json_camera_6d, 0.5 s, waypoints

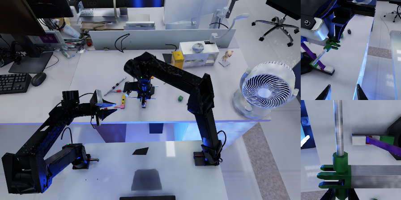R -24 -13 840, 1 51 86, 9 -86 50, 14. L -168 35 773, 93 -8 36, 27 81 -53, 28. Camera 835, -1 -54 -84
{"right": {"position": [-0.024, -0.013, 0.840], "rotation": [-0.996, -0.070, 0.053, 0.087, -0.859, 0.504], "gripper": 0.014}, "left": {"position": [-0.168, 0.035, 0.773], "rotation": [0.250, -0.587, -0.770, 0.270, 0.806, -0.527], "gripper": 0.028}}

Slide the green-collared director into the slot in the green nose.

{"right": {"position": [-0.023, -0.020, 0.833], "rotation": [-0.996, -0.065, 0.061, 0.087, -0.859, 0.504], "gripper": 0.024}, "left": {"position": [-0.168, 0.035, 0.773], "rotation": [0.249, -0.588, -0.770, 0.269, 0.805, -0.528], "gripper": 0.029}}
